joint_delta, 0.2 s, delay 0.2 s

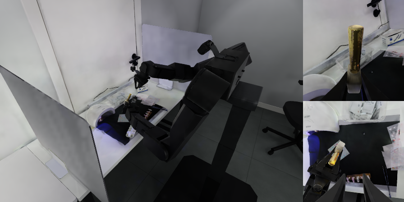R joints -55 12 60 -90 -41 -62 89, 517 -25 209, 36 18 -92, 1 -98 -19, 28. L joints 18 -5 -16 71 -13 -16 10, 558 51 103, 85 -53 1, -49 -79 -36, 20. Camera -128 712 760, 48 -67 -56, -81 -58 0

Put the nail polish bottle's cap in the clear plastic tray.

R464474561516443465442501 L500500500500500500500480
